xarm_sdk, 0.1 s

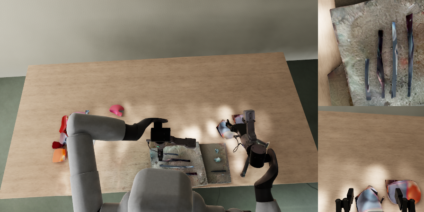R 465 -349 194, 83 10 -55, 14 -99 2, 71. L 321 19 116, -1 -1 -100, -100 -1 1, 57. Camera -5 0 1304, 44 3 -90, 4 -100 -1
right.set_servo_cartesian([464.7, -348.9, 193.7, 177.7, -56.7, 9.9])
right.set_gripper_position(850)
left.set_servo_cartesian([320.9, 19.1, 115.9, 179.2, -0.7, -89.6])
left.set_gripper_position(681)

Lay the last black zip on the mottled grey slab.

right.set_servo_cartesian([464.8, -348.9, 193.9, 177.6, -56.7, 9.9])
left.set_servo_cartesian([320.6, 40.2, 132.4, 179.8, -0.4, -89.7])
left.set_gripper_position(847)
